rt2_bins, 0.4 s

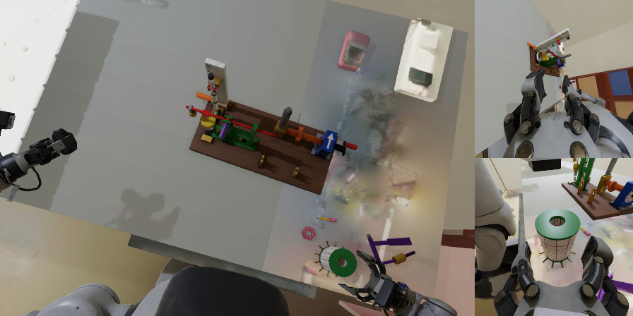R 217 -327 82, 30 94 -18, 95 -30 0, 100. L 335 439 304, 74 -63 -24, -14 -49 86, 32. Camera 242 4 1031, 21 6 -98, 26 -97 0

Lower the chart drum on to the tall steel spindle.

0 132 143 125 128 128 128 41 128 128 128 128 128 128 187
